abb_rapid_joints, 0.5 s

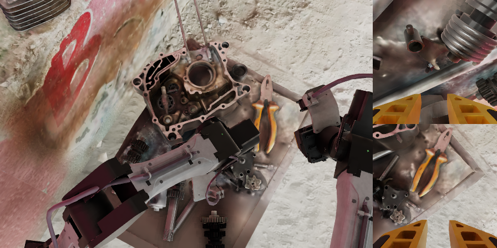R joints -12 79 70 -60 -17 -36, 310 -246 198, 41 23 -88, 46 -89 -1, 19. L joints -50 118 84 -64 -20 104, 270 -2 52, 19 32 -93, -43 88 21, 23. Camera 43 -28 1083, 28 3 -96, 11 -99 0
T_ROB_R: MoveAbsJ [-12.2,78.6,70.1,-59.7,-17.4,-36.1], vmax, fine, tool0;
T_ROB_R: g_MoveTo 18.6;
T_ROB_L: MoveAbsJ [-50.4,117.6,83.8,-63.7,-19.9,104.3], vmax, fine, tool0;
T_ROB_L: g_MoveTo 22.9;

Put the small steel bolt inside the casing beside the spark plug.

T_ROB_R: g_MoveTo 17.8;
T_ROB_L: MoveAbsJ [-50.7,120.1,84.3,-64.0,-21.1,104.9], vmax, fine, tool0;
T_ROB_L: g_MoveTo 22.2;
